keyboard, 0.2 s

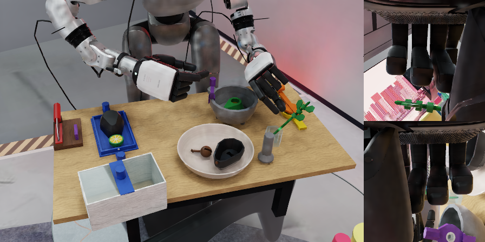R 44 534 895, 80 13 58, 59 -5 -80, 33, tips 5 91 209, -10 171 199, -14 78 131, -32 79 122, -51 87 115. L 257 613 837, 26 77 -58, 49 41 77, 32, tips -56 -94 195, -71 -172 185, -50 -79 119, -66 -78 108, -83 -83 96. Camera 874, 0 62 79, 100 0 0

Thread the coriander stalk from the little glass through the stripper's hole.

R> d3 w7 i1 e6 j1 z2 L> d6 f6 s7 k1 q2 l2 z9
